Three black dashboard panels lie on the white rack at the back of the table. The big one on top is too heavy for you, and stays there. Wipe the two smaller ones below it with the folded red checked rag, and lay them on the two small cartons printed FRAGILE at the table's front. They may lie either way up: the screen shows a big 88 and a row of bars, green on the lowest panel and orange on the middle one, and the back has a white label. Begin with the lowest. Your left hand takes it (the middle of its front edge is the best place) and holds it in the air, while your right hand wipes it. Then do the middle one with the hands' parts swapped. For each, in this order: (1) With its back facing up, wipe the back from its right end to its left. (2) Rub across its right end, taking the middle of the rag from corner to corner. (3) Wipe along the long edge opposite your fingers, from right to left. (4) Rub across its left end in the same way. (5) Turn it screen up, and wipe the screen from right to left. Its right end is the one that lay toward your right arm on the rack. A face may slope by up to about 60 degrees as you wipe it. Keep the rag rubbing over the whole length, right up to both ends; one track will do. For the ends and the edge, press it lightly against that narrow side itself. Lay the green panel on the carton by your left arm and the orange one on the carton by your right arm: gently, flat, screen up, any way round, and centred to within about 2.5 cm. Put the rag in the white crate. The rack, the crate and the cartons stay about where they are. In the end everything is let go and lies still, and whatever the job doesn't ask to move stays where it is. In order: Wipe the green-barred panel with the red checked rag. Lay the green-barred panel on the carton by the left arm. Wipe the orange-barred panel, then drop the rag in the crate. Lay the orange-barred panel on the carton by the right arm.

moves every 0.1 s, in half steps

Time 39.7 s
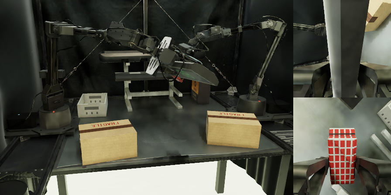C517 R540565545449584480574531441038 L533544483575553539547415524030

R496508510495508491490
R492508513
R492506513
R492508511
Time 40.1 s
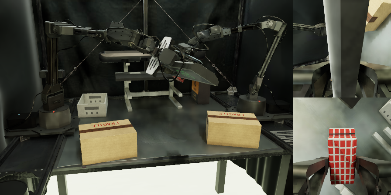C517 R540565545450584480574529439038 L533544483575553539547415524030

R490508511
R492506511
R497504508
R499500504
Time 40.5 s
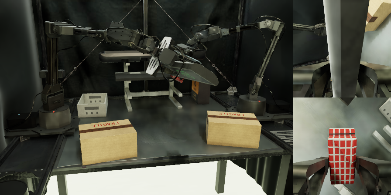C517 R539566547451585481574528438038 L532544483575553540547415524030

R500500502
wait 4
R498498486490512496490
R496494473481526491490
R494494465476532488490
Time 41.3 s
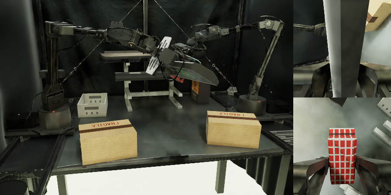C517 R539565546451585480568523431038 L533544483575553539547415525030

R495494459476530488490
R494494461475530490490
R494492461475532490490
R494492461475532490490
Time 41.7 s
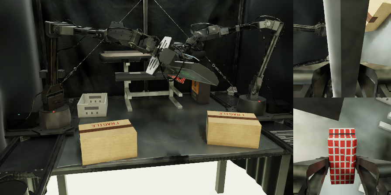C517 R538564540453585478552506415038 L533544483575553539547415525030

R495492459476532488490
R487488466483522491490
R482486475490512496490
R485476465498500502490
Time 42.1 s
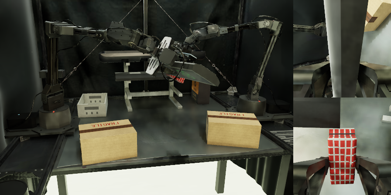C517 R536562536454585476536493407038 L532544483575554540547416525030

R490468450503492505490
R496464426509480508490
R500462411511474508490
R501466429509480509490 L499500504
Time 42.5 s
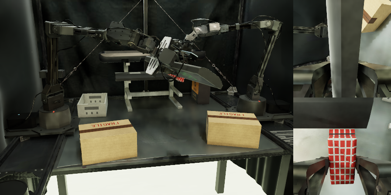C517 R535559526456586476544498410038 L532544482575553539548415524030

R508470428510478512490 L499500504
R510470425512476512490 L501502506
R509472435508478511490 L499502506
R519480430506478511490 L499502506
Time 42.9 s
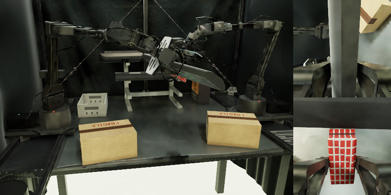C517 R537557517456587477554505416038 L533544482575553539547415524030

R530484426508480511490 L499504506
R527488435507482509490 L499502508
R535496433501488506490 L499502508
R542500430497496504490 L499504508
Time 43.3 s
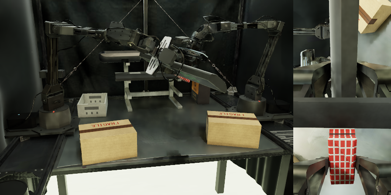C517 R540556510454586477558510419038 L533544482575553539547415524030

R549502421494502501490 L499502508
R552502419492506499490 L499502508
R549504421488514498490 L499502508
R549504423484518497490 L499502508
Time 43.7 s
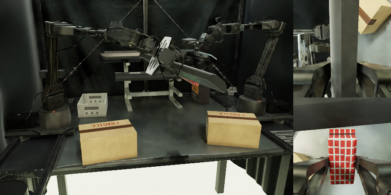C517 R548558498455587478549504413038 L533544481576553538547415524030

R551502421482520497490 L499502508
R554500420482522497490 L498500510
R549498413486516500490 L498500510
R539494407488508500490 L498500512
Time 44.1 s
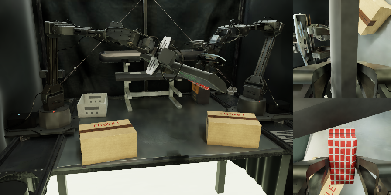C517 R556559486455587478533494406037 L533544481576553537547415524030

R532494414492504501490 L500500514
R526490413493500503490 L499500516
R523482410495500505490 L499500516
R523478407495498505490 L499502516
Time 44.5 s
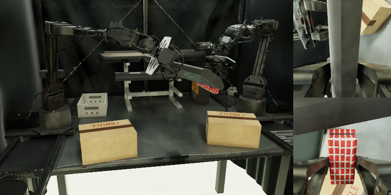C517 R560559475456587478529490405037 L533544481576553538548415524030

R514484435497496506490 L500502514
R512482439497498506490 L499500506
R513480433 L499500494
R519478418497500504490 L500500490
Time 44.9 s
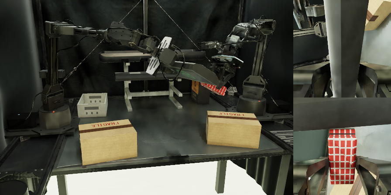C517 R563557461455586477527488405037 L533544484574553540547415525030

R524476413495502503490 L500500488
R522478414496508501490 L500498488
R519476418494508501490 L500500488
R519474420492512501490 L500500488
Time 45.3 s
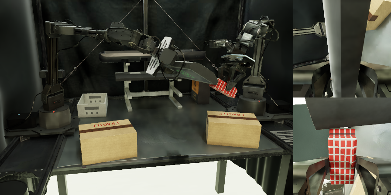C517 R567554447455586477521485403037 L533544484574553540547415525030

R517472420488518500490 L500500488
R513478435490514500490 L499500492
R521482445484518497490 L501500496
R528490450478524496490 L501500496
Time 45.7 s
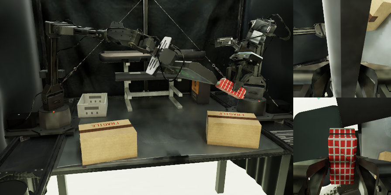C517 R569552437455586476510478403037 L533544484575553540547415524030

R523486447472528496490
R513476443470526495490
R490468450470528497490
R474464457472528498490
